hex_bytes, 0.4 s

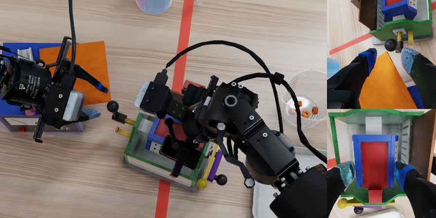R 19 815 244, -34 93 14, 38 0 92, 49. L -101 784 285, 80 61 1, -32 43 -84, 33. Camera 913, 0 94 33, 100 0 0

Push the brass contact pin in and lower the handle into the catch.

8198047FD80682A80AAB27E48308D17CB8397FCA63
